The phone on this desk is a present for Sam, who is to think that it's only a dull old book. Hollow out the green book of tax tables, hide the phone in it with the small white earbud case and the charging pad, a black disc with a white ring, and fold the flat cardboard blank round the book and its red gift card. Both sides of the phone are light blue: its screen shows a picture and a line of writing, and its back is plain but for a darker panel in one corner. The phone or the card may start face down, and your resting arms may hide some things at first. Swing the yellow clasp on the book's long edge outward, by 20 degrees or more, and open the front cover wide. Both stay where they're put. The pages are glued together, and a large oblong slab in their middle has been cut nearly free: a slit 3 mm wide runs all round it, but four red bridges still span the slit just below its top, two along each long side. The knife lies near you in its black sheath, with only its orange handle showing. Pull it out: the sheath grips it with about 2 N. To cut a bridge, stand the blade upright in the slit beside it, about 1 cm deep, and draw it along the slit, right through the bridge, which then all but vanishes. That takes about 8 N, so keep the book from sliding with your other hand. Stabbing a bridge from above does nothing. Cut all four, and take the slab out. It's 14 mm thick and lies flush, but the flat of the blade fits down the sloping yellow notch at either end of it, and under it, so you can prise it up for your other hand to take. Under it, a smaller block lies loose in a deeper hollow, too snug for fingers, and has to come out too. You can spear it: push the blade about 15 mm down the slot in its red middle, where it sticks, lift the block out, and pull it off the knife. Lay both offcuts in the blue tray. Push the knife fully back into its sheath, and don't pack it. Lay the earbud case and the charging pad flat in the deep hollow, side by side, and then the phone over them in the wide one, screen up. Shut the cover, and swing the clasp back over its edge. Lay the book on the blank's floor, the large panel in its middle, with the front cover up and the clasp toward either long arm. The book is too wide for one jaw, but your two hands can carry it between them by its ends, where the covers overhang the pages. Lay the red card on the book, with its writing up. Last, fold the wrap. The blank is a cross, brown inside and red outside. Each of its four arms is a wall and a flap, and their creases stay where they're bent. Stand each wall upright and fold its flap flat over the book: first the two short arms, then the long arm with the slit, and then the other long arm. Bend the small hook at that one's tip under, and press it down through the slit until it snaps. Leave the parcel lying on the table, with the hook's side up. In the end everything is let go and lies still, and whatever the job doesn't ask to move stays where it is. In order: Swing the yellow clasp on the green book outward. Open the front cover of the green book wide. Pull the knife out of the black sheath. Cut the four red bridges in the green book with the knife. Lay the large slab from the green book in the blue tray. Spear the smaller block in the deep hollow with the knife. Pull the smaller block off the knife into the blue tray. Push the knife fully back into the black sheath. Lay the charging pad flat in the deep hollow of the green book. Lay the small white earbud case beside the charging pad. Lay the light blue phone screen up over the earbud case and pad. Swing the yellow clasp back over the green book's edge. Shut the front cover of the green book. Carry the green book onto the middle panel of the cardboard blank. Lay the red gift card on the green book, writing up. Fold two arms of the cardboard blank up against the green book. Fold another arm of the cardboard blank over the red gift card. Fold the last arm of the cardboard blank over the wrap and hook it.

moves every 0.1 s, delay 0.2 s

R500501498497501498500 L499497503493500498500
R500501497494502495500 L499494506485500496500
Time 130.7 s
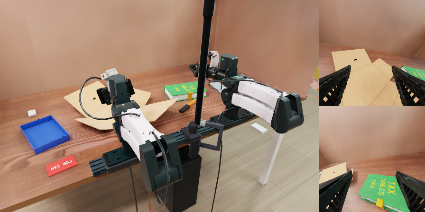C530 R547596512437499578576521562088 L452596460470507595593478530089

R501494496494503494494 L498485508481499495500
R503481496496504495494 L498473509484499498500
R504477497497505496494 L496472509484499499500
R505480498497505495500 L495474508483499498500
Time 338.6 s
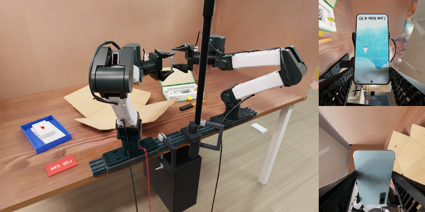C530 R515575486401499513500600503071 L514574471589498546500400497071

L500504500
L500504500
R501499500500500500518 L500504500
R501499500500500500518 L500504500
R512499498501500500515 L500504500
R521505497503500497500 L500503500
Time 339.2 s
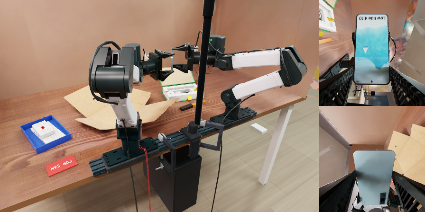C530 R515573486401497514497600500087 L514574471589499546500400497071

R527507495506499496500 L500503501
R528509497508500495500 L497503505498497500490
R522519499511501489500 L496503508499496501490
R514535501511501481500 L497492507507498502490
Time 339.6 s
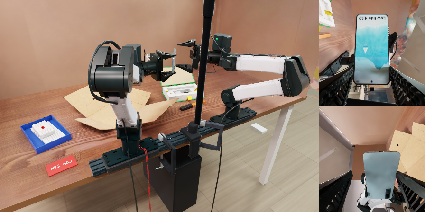C530 R523569485402493516493600502088 L516578469591501542499400505071

R510536503516502478494 L499493512512502506490
R509533505521503477494 L500495517517505510490
R509533507523503476495 L501493523523509514490
R510535510524505475500 L502487524530512516490
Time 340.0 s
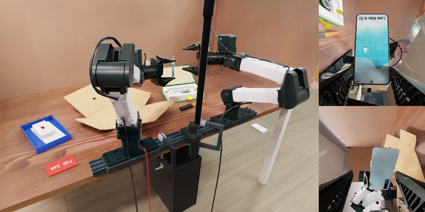C530 R527578485402509518510599503082 L516584472591508541503401511071

R511536511524506474495 L503486525534514517490
R512537512523506473500 L503486524536516517490
R513538512522506472500 L504486526537517517490
R514539513522506471500 L504486527539517517490
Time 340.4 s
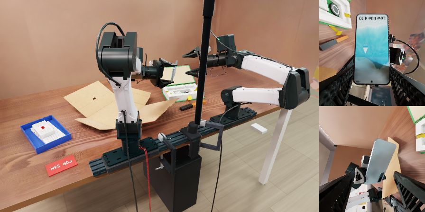C530 R530585486407525526529594517077 L517591479593520530520402504071

R515540513521506470495 L504486529541518516490
R517541513521507469495 L504487530541519516490
R519542513520508468494 L504489532540518516490
R520544514519508467500 L505491533540518516490
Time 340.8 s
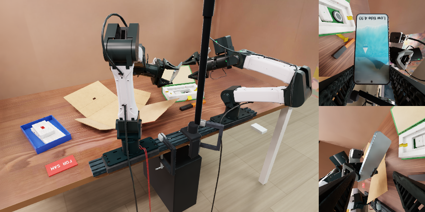C530 R532593488414537536548583528072 L518595485593533518535407487071

R522548516519509466495 L507493532538519515490
R524552516518509464500 L508494532536519515490
R525558515517509462500 L508496533534519515490
R527562515517509460500 L507496534533519515490
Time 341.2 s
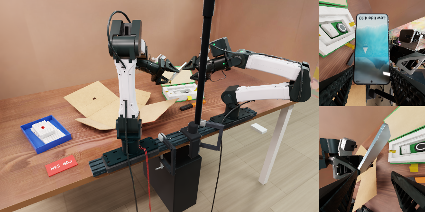C530 R533597490424543549562570535066 L519599493588546510546420463071

R529560514517509459495 L507497534532519515490
R530558514518509459495 L507498534531518515490
R531555514518509459494 L508498534529518515490
R532553514518509460500 L508499534528518515490
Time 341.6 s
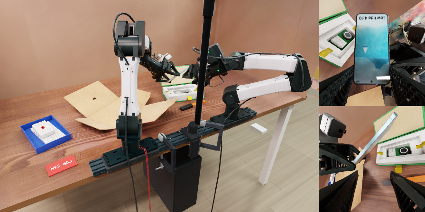C530 R536607492440553560579549536062 L520604500580560505551437442071

R533548514518508462495 L508500534527518515490
R534546513518508462500 L507500534526518515490
R531535510515505468500 L507500534525518515490
R528525508511502474500 L507500535525518515490
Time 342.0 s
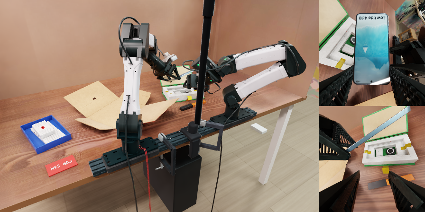C530 R538618495459557571591525532055 L521610507569572503550456425071

R525517506508500480500 L507500535525517515490
R523517504506499481500 L508501534524517515490
R522518503505498481500 L507501533522516515490
R522518502505497481500 L507503532521516514490
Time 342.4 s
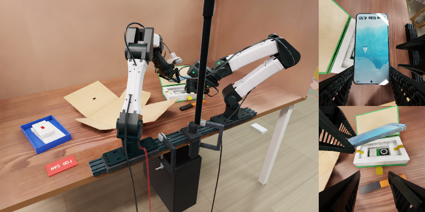C530 R540620496467556576594518529055 L523616516554584506541480411071

R522518502505497480500 L506506526518512510490
R522519502504497480500 L505506520514509505490
R521520501504496480500 L505503516512507502490
R521520501504496480500 L505504511508505500490
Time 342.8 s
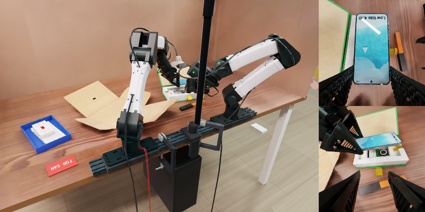C530 R540620496467555576594518528055 L523622521545589510534493406071

R521520501504496480500 L506505507506504499490
R521520501504496479500 L506505506505504499490
R521520501504496479500 L507503506505504498490
R521519501504496480500 L507502506505503498490
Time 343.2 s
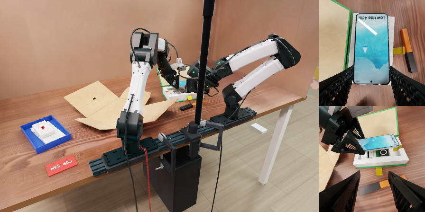C530 R540620496467555576594518528055 L522625522543589512533497406071

R521519501504496480500 L507502506505503498490
R521520501504496480500 L507501506505503498490
R521520501504496479500 L507498506505503498490
R521520501504496479500 L508496506505503498490
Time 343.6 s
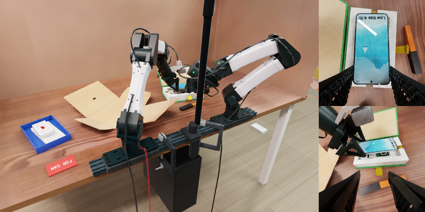C530 R540620496467555576594518528055 L522628522543589512532497405071

R521520501504496479500 L508494506505503497490
R521519501504496480500 L508493507505503497490
R521519501504496480500 L508493506504503497490
R521519501504496480500 L508492507505503497490
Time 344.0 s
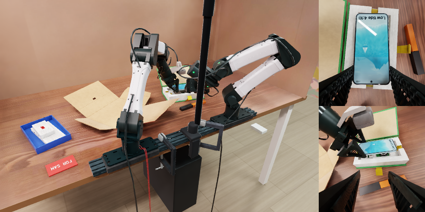C530 R540620496467555576594518528055 L522629522543590512532497405071

R521520501504496479500 L508492507505503497490
R521520501504496479500 L508491507505503497490
R521520501504496479500 L508491507505503497490
R521519501504496480500 L508491507505503497490
R521519501504496480500 L508491507505503497490
R518515501504496482500 L508490507505503497490
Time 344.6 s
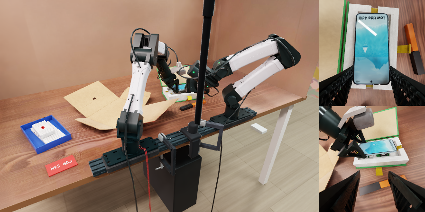C530 R541621496467556577595516528055 L522629522543590512532497405071

R516513501504496483500 L508491506504503497490
R516513501504496484500 L507491505503503497490
R516513501503496484500 L507491505503502497490
R516513501503496484500 L506491505503502498490
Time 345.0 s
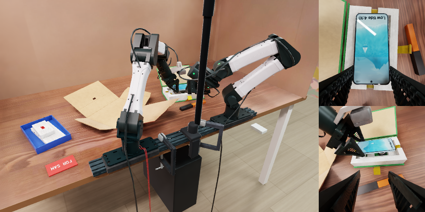C530 R541621497468556577595515528055 L523629522543589512531498405071

R515513501503496483500 L506490505504502498490
R515514501503497483500 L506490506504502498490
R515513501503497484500 L506490505503501498490
R515512501503497484500 L505490506503501498490
R515512501503497485500 L505490506503501498490
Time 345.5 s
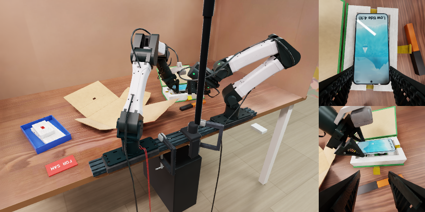C530 R542622497469556577595514528055 L523630522543589512531498405071

R514511501503497485500 L505490506504501498490
R514511501503497485500 L505490506504501498490
R514511501503497485500 L505490506503501498490
R514511501503497485500 L505490505503501498490
R514511501503497485500 L505490505503501498490
R511509501503496488500 L505490505503501498490
R508507501502497491500 L505490505503501498490
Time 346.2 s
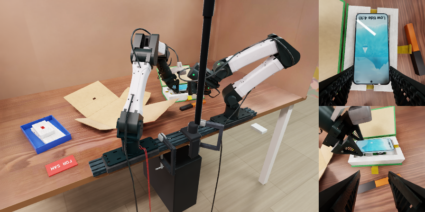C530 R543623497471557577595509529055 L523630522543589512531498405071

R505504500502498494500 L505490505503501498490
R504502500501499496500 L505490505503501498490
R503502500501499497500 L505490505503501498490
R502502500501499497500 L504491505503501498490
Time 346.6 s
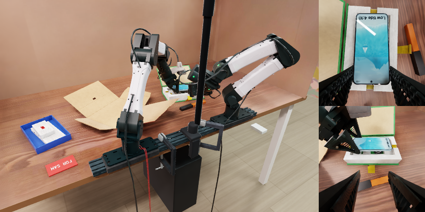C530 R545624497473557577595503531055 L523629522544589513531498405071

R502502500 L503493503
R502502500 L501496502
R502502500 L501496502
R502502500 L501496502
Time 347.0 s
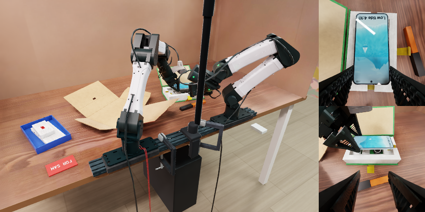C530 R545624497474557578595503530055 L524628523545588513530499405071

R502502500 L499499501502502498490
R502502500 L498502501503504497490
R502502500 L497502500502503498490
R501502500 L495507496
L494511496
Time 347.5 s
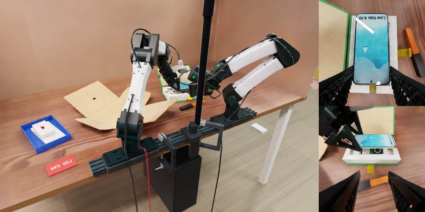C530 R545624497474557578595501531055 L525627524547587515527502404071

L493514496
L493513496
L493512495
L493511495
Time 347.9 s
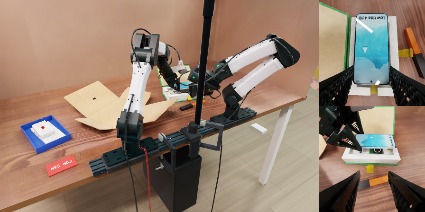C530 R545625497474557578595501532055 L525628525547587516526503404071

L493510495
L493510495
L493510495
L493509496
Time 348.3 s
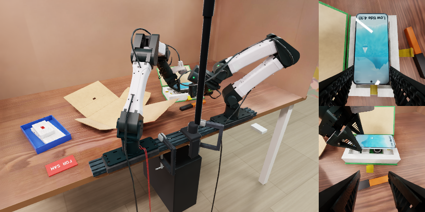C530 R545625497474557578595500532055 L525629524547587516526503404071

L493509496
L494507496
L495506496
L495506496
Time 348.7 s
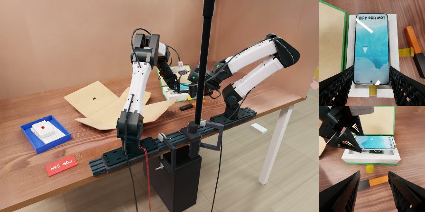C530 R545625497474557578595500532055 L525630524547587515526502403071

L496505497
L496505498
L496504498
L495504498
L495504498
L495504498
L496504498
L496504498
L497504498
L497504498
L497504498
L497504498
L497504498
L497503499
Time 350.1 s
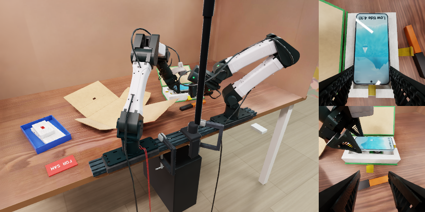C530 R545625497474557578595500532055 L525630523547587514526502403071

L497501500
L497501500
L497500500
L497501500500500500514
L498500501500500500514
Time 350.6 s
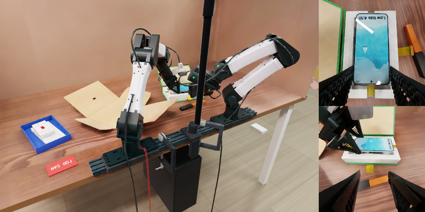C530 R545625497474557578595500532055 L525631523547587514526501403071

L497500501500500500512
L497501498
L497502498
L497502498
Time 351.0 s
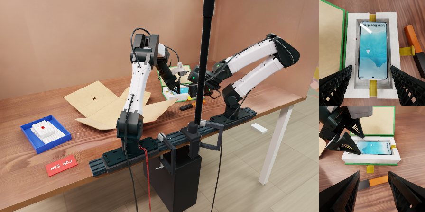C530 R545625497474557578595500532055 L525630524549586515526502403083

L497491498
L497480497
L496465502501499501500
L496452507504499500500
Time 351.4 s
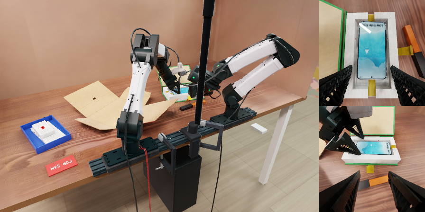C530 R545625497474557578595500532055 L525630521548587511525498403083

L497450509505499499500
L492447513507498496500
L486445516508497494500
L483447516508497494500
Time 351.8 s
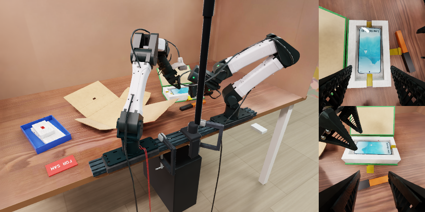C530 R545625497474557578595500532055 L525620522549586510525497403083

L479456521509496490487
L477468524510496487487
R496513498499501500500 L472479527510496484479
R492526496499502500500 L468487527509496482485
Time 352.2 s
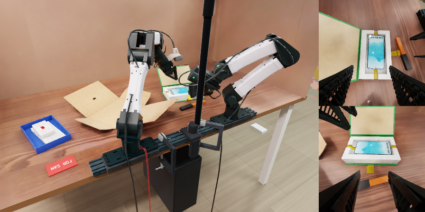C530 R545625497474557578595501531055 L518610531559578520530502405067

R494529500 L469497524506496481478
R498523505 L471505522504497480484
R499511506 L482510513501499485493
R500512509 L482518513498499484484
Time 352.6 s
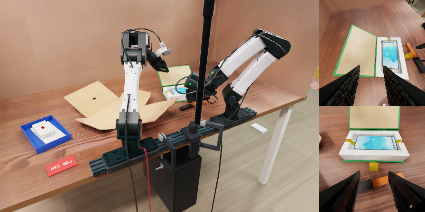C530 R542633497474557578595501530055 L507605540570563534536510407042

R498514511 L478519518499497482485
R500513508499499496500 L484517514498498485493
R502510502498497495500 L479518513496497484486
R501505500498498497500 L476517518498497483486
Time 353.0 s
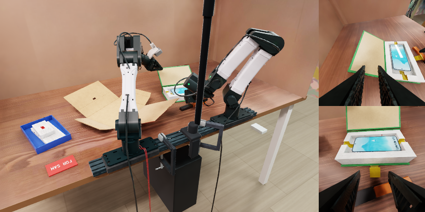C530 R541636501476556579596502528055 L501608547579549538538510408027

R499503500 L474523521499496481487
R498502500 L474527520497496481493
R498502499 L481524511494497485500
R499501499 L489528504490498488496
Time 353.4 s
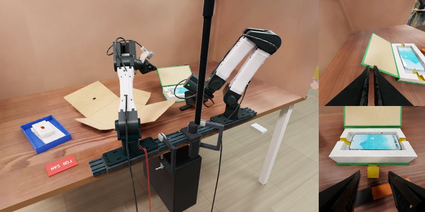C530 R542637501476557579596499529055 L492611556584531545543514411004

L494529502491499491500
R498501499 L495530502492499493500
R498501499 L495531501492498495500
R498501499 L494528502492498496500
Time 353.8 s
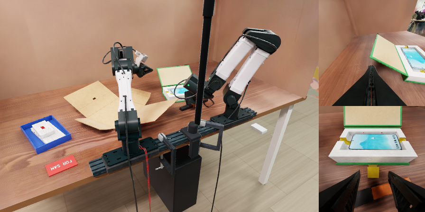C530 R542637501476557579596499529055 L490616557587523545544509410000

L493525502493497497500
L492523503495497497500
L492520503495497498500
L493522502493497497500
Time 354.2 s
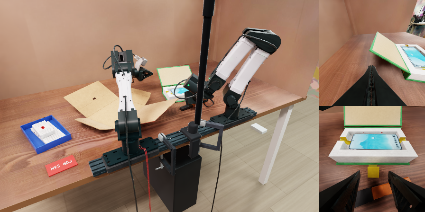C530 R542637501476557579596499530055 L489620558587520544544507410000

L493523502494497498500
L494520502494497498500
L495517501494497499500
R499498501 L495514501495498499500
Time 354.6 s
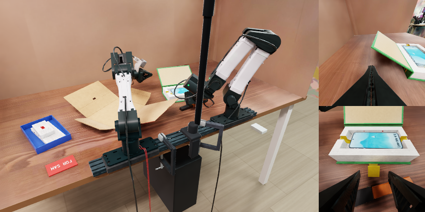C530 R542637500476558578595500530055 L488622558588519544544505411000

R499498501 L495514501495498500500
R498498501 L495514501495497500500
R498498501 L494512502496497500500
R498498501 L494511503497497500500
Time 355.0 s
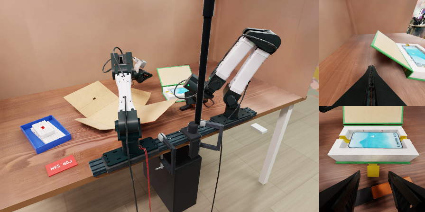C530 R542637500476558578596499530055 L488623558588519544544503410000

R498498500 L494511503497497500500
R498498500 L495512502496497500500
R498498500 L495513502496497500500
R498498500 L495513502496497500500
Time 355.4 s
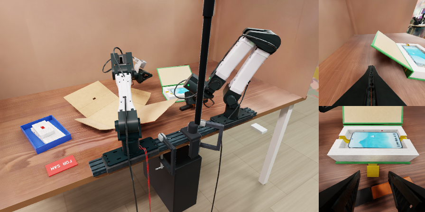C530 R542637501476558578596499529055 L488623558588519544544504410000

R498498500 L495513502496497500500
R498498500 L495513502495497500500
R498498500 L495513502495497500500
R498498500 L495513502495497500500
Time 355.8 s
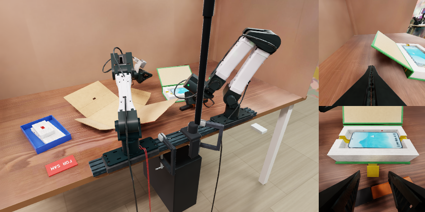C530 R542637501476558578596499529055 L488623558588519544544504410000

R498498500 L495513502495497500500
R498498501 L495513502495497500500
R498498501 L495511502496497500500
R498498500 L496507503498498500500
R498498500 L497503502
R498498501 L498500502
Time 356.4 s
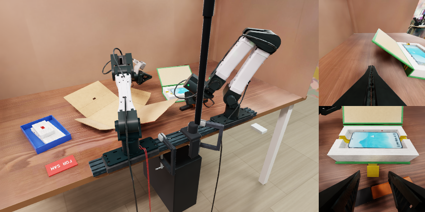C530 R542637501476558578596499530055 L487626558587520544545501411000

R498498501 L499499502
R498498501 L499498502
R498498500 L499498502
R498498500 L499498502
R497498500 L513497506
R497497500 L528495510
R497497501 L528496509
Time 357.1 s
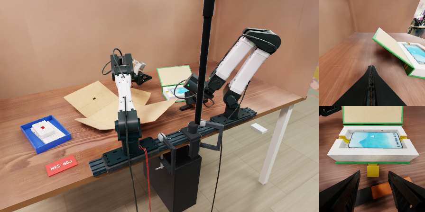C530 R542637501476558578596499530055 L487626558587520545546501411000

R497497501501500501460 L541497509
R497497501501500501460 L547496510
R497497501501500501479 L539496510
R497498501501500501492 L531486503499498500500
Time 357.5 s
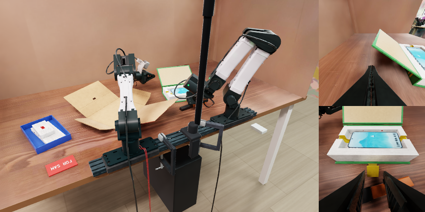C530 R542637501476558578596499530021 L496625561587520545546501411000

R497498501501500501492 L523476498
R498498501501500501492 L517467488
R498498501 L515447482502499501500
R498498501 L515430478506500503500
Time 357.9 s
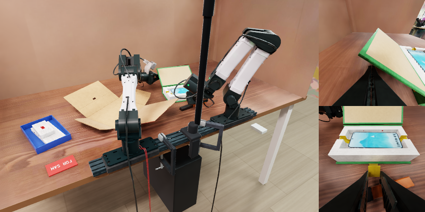C530 R542637501476558578596499530022 L503629560586522545548494412000

R498498501 L516425474508501504500
R498498501 L519433467507502505500
R498498501 L523443461507503506500
R498498501 L525452460506503506500
